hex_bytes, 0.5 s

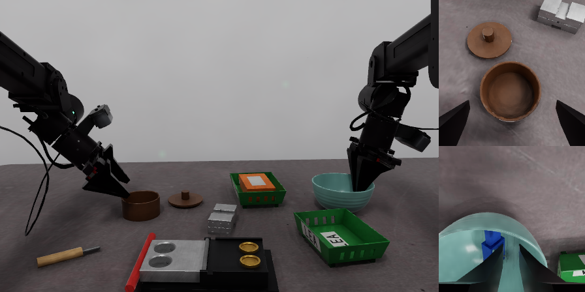R 269 251 703, -25 97 -1, 4 0 -100, 15. L -184 245 697, 69 71 15, 23 -1 -97, 86. Camera 307, 0 23 97, 100 0 0

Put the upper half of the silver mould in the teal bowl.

74D8246A6817831731D5A8008008008008008000C6
